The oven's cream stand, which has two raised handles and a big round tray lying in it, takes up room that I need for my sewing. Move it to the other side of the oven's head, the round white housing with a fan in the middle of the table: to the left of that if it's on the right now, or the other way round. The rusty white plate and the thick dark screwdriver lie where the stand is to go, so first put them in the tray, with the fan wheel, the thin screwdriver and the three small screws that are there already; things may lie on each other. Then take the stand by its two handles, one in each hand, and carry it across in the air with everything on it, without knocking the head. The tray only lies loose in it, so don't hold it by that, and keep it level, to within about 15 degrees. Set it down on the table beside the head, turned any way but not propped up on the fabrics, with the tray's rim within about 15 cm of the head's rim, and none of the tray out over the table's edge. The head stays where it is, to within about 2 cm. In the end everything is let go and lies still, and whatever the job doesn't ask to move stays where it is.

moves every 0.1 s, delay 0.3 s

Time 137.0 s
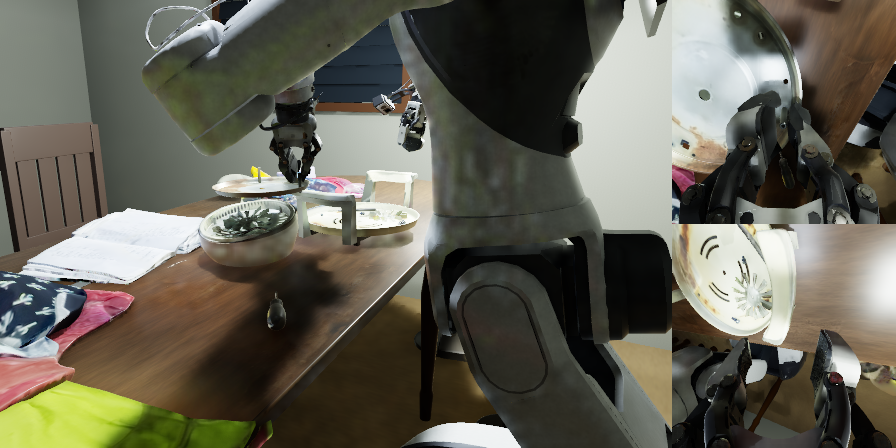C515 R544541589466592478549537579056e625488553 L486544482505594534599498489006e468503386

L543499557500504501495e515485564
L544499557500505501495e518479563
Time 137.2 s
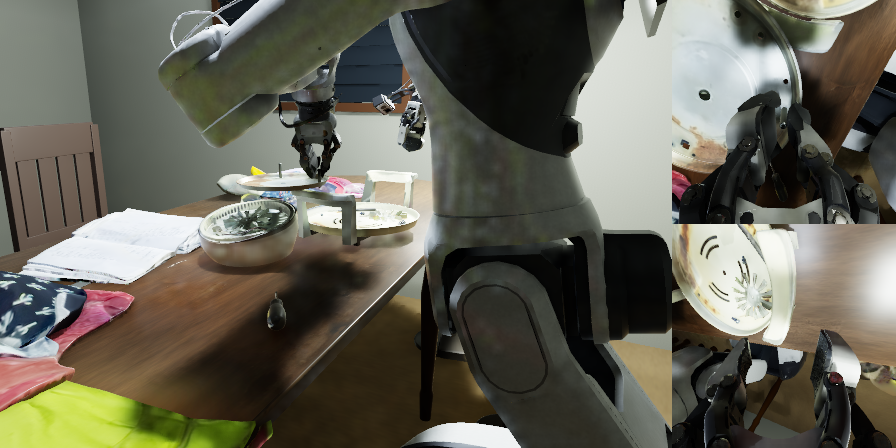C515 R544541589466592478549537579056e625488553 L495544494506594533599499485006e469503400

L541499556500505501495
L542499556500505501495
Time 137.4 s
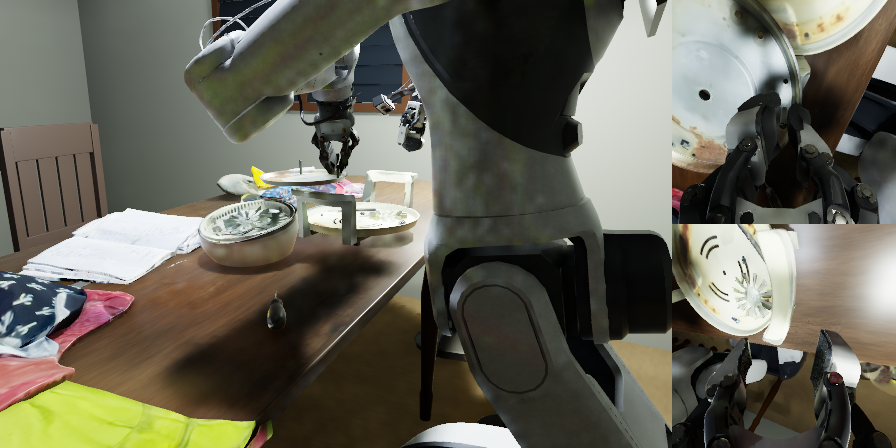C515 R544541589466592478549537579056e625488553 L504544506507594533598499482006e472502413

L537511549500505500495
L531522543500504500495e534485538
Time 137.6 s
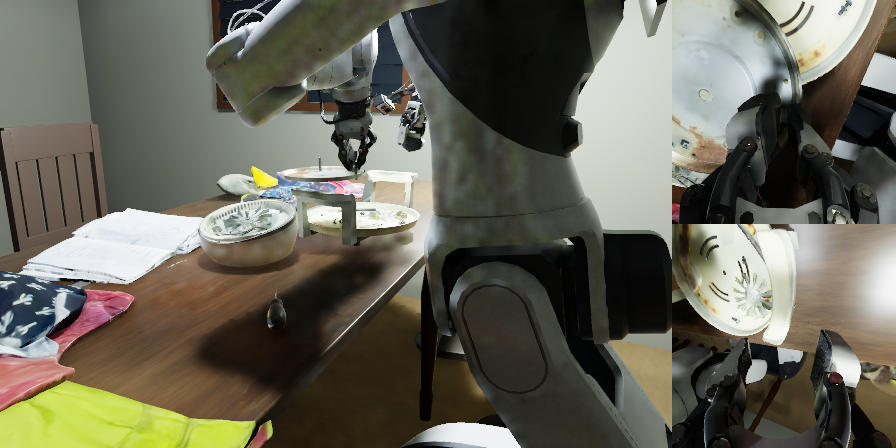C515 R544541589466592478549537579056e625488553 L513544517508594533598499478006e476498426

L516541524499502501495e523495520
L503553510499503502495
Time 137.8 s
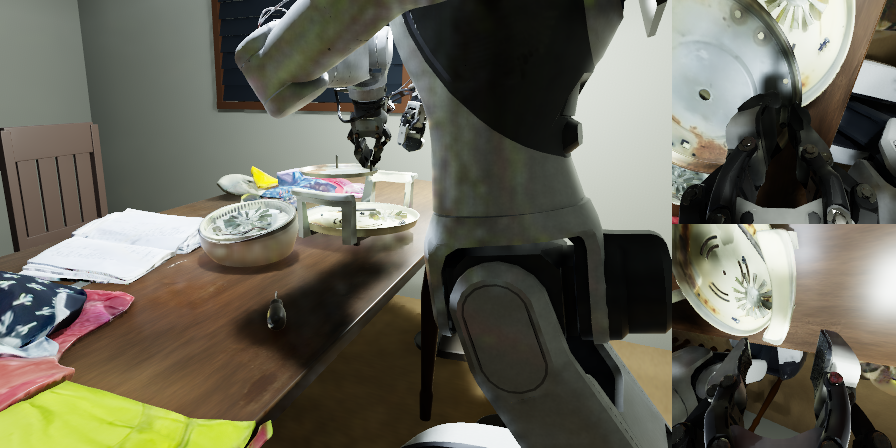C515 R544541589466592478549537579056e625488553 L522544528510594533597499474006e483496437

L496553499
L496544494499501500495
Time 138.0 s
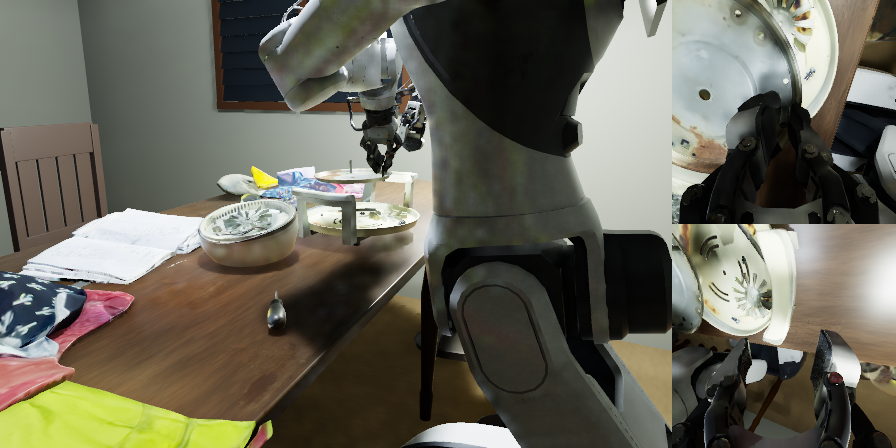C515 R544541589466592478549537579056e625488553 L528550536511594533596498472006e489495443

L497530495
L496522496
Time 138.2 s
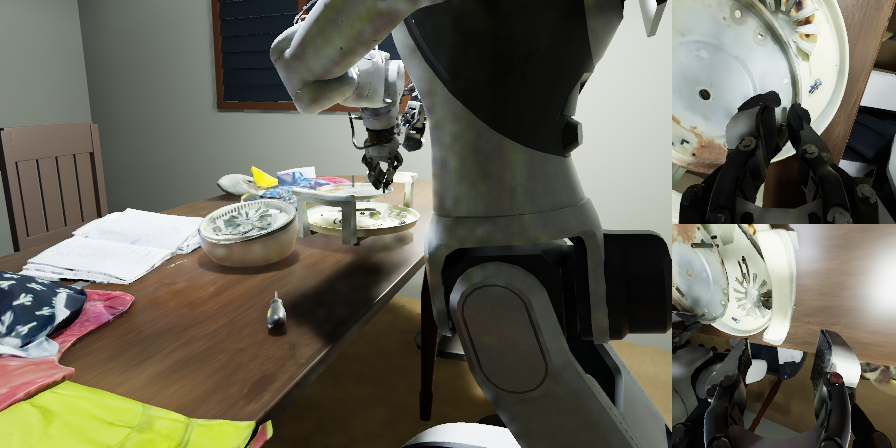C515 R544541589466592478549537579056e625488553 L528561538511594532595499470006e493496444

L497510499
L498503499
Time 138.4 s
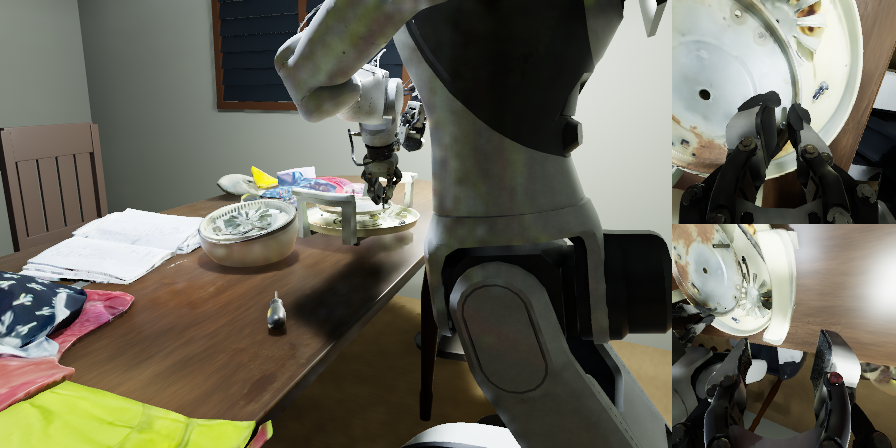C515 R544541589466592478549537579056e625488553 L528569537511594532595499469006e494499443

hold
hold
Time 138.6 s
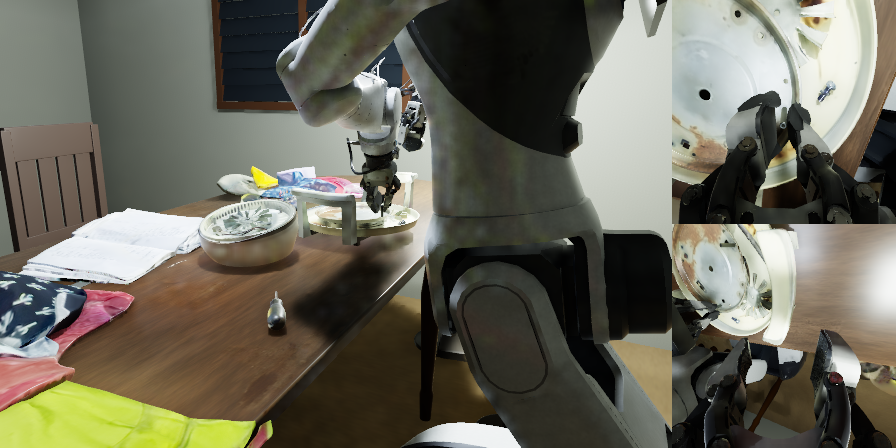C515 R544541589466592478549537579056e625488553 L528572536511594532595499469006e495500443

L499500500500500500525
L499500500500500500525
